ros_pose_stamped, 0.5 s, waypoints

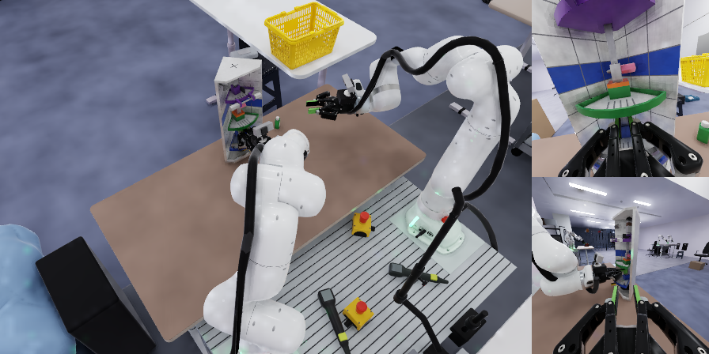R 527 -236 198, 48 88 2, 88 -47 8, 35. L 652 5 130, 100 -1 1, -1 -100 0, 18. Camera -274 578 1171, 50 -38 -78, -60 -80 0
right_pose: {position: {x: 0.5268, y: -0.2355, z: 0.1980}, orientation: {x: -0.586, y: -0.384, z: -0.628, w: 0.340}}
right_gripper: {position: 0.0349}
left_pose: {position: {x: 0.6522, y: 0.0045, z: 0.1305}, orientation: {x: 0.703, y: -0.004, z: 0.711, w: 0.005}}
left_gripper: {position: 0.0182}

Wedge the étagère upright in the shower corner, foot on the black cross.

right_pose: {position: {x: 0.5269, y: -0.2356, z: 0.1981}, orientation: {x: -0.586, y: -0.384, z: -0.628, w: 0.340}}
right_gripper: {position: 0.0358}
left_pose: {position: {x: 0.6516, y: 0.0044, z: 0.1288}, orientation: {x: 0.704, y: -0.004, z: 0.710, w: 0.005}}
left_gripper: {position: 0.0000}
